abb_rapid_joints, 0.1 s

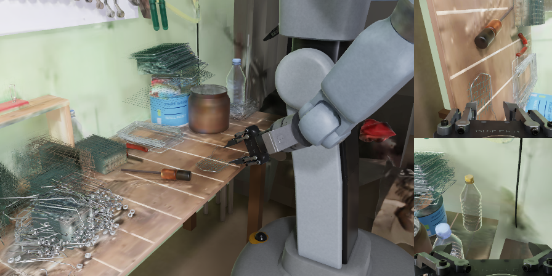R joints -118 71 70 135 25 -30 -30, 292 -336 267, 76 21 -61, 26 -97 -1, 103. L joints 124 -59 -16 -106 -104 -11 22, 151 196 61, 82 -23 -53, 51 -15 85, 37. Camera -258 987 484, 47 -79 -39, -86 -52 0
T_ROB_R: MoveAbsJ [-117.7,70.6,69.6,134.5,24.9,-29.7,-30.3], vmax, fine, tool0;
T_ROB_R: g_MoveTo 103.2;
T_ROB_L: MoveAbsJ [123.7,-59.3,-16.0,-106.5,-104.3,-11.0,22.0], vmax, fine, tool0;
T_ROB_L: g_MoveTo 37.3;

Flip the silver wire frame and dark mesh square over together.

T_ROB_L: MoveAbsJ [125.0,-58.7,-16.9,-108.5,-104.0,-10.8,20.7], vmax, fine, tool0;
T_ROB_L: g_MoveTo 40.1;
